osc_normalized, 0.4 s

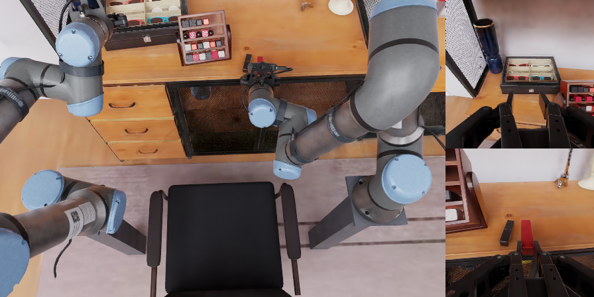R 448 -135 75, 85 -8 -52, -9 -100 2, 20. L 425 302 374, 81 10 -58, 12 -99 0, 40. Camera -280 -5 1078, 40 1 -91, -3 -100 -2

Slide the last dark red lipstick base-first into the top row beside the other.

[0.055, 0.282, 0.428, 0.001, 0.355, 0.107, 1.00, 0.000, 0.000, 0.000, 0.000, 0.000, 0.000, 0.10]
